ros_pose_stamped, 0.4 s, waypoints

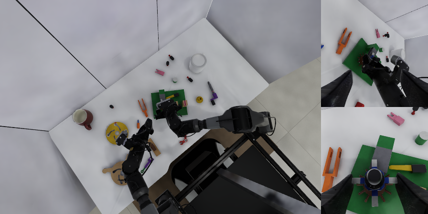R 383 0 81, 67 -17 -72, -26 -97 -1, 64. L 339 148 228, 50 -64 -59, 5 -65 76, 73. Camera 240 140 1022, 15 -12 -98, -63 -78 0
right_pose: {position: {x: 0.3827, y: 0.0000, z: 0.0811}, orientation: {x: 0.919, y: -0.122, z: 0.373, w: 0.045}}
right_gripper: {position: 0.0636}
left_pose: {position: {x: 0.3388, y: 0.1480, z: 0.2283}, orientation: {x: 0.881, y: 0.131, z: 0.224, w: 0.397}}
left_gripper: {position: 0.0732}

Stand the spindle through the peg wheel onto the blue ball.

right_pose: {position: {x: 0.3814, y: -0.0014, z: 0.0725}, orientation: {x: 0.917, y: -0.124, z: 0.375, w: 0.053}}
right_gripper: {position: 0.0524}
left_pose: {position: {x: 0.3386, y: 0.1479, z: 0.2282}, orientation: {x: 0.881, y: 0.130, z: 0.223, w: 0.396}}
left_gripper: {position: 0.0721}
